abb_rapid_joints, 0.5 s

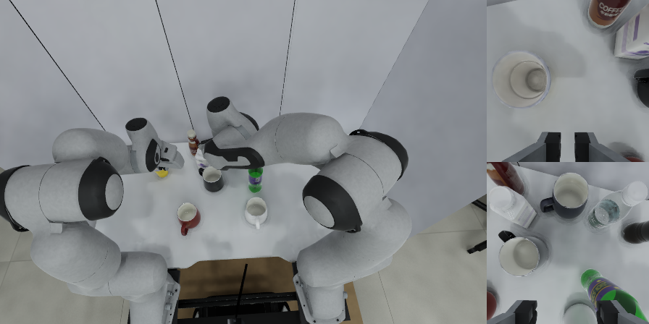R joints 11 2 25 -131 -7 132 74, 422 -8 243, 3 -7 -100, 21 -98 8, 46. L joints -2 1 -1 -149 -4 151 58, 439 278 147, 0 -3 -100, -23 -97 3, 11. Camera -151 -41 1105, 53 -1 -85, -6 -100 -2
T_ROB_R: MoveAbsJ [11.0,1.9,25.5,-131.1,-7.2,131.8,74.1], vmax, fine, tool0;
T_ROB_R: g_MoveTo 45.8;
T_ROB_L: MoveAbsJ [-2.5,1.4,-0.6,-149.1,-3.9,150.6,58.4], vmax, fine, tool0;
T_ROB_L: g_MoveTo 10.8;

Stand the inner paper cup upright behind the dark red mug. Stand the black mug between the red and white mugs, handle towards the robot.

T_ROB_R: MoveAbsJ [13.8,17.2,24.7,-124.3,-15.9,137.3,80.1], vmax, fine, tool0;
T_ROB_R: g_MoveTo 47.6;
T_ROB_L: MoveAbsJ [-0.7,7.7,1.2,-140.4,-1.5,147.9,61.4], vmax, fine, tool0;
T_ROB_L: g_MoveTo 11.0;
